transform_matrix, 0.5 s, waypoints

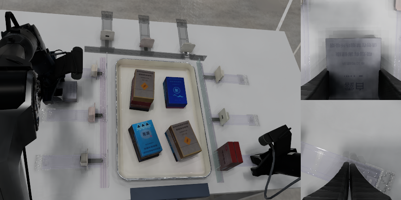R 172 -277 17, 35 12 -93, 35 -94 2, 0. L 376 268 21, 0 -26 -97, -100 -1 0, 49. Camera -8 199 719, 45 -23 -87, -9 -97 21
right matrix: 0.867 0.350 0.355 0.172 0.330 -0.936 0.118 -0.277 0.374 0.015 -0.927 0.017; gripper: 0.000
left matrix: 0.012 -1.000 0.003 0.376 -0.966 -0.013 -0.259 0.268 0.259 0.000 -0.966 0.021; gripper: 0.049

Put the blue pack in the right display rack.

right matrix: 0.873 0.359 0.329 0.165 0.336 -0.933 0.127 -0.275 0.353 -0.001 -0.936 0.013
left matrix: 0.007 -1.000 -0.001 0.377 -0.966 -0.006 -0.260 0.267 0.260 0.002 -0.966 0.018; gripper: 0.074
